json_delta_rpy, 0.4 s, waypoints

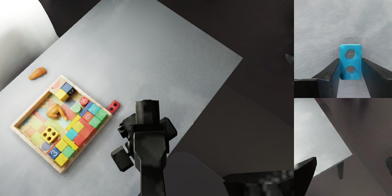R 356 -253 285, 76 -2 -65, -1 -100 2, 86. L 324 168 41, 20 5 -98, 24 -97 0, 23. Camera 222 191 733, 32 -12 -94, -34 -94 0

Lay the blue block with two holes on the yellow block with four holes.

{"right": {"position": {"x": 0.1, "y": 0.1, "z": 0.3}, "rotation": {"roll": 0.0, "pitch": -0.1, "yaw": 0.0}}, "left": {"position": {"x": 88.9, "y": 108.9, "z": 20.5}, "rotation": {"roll": -0.2, "pitch": 0.1, "yaw": 8.7}, "grip": 0.20}}
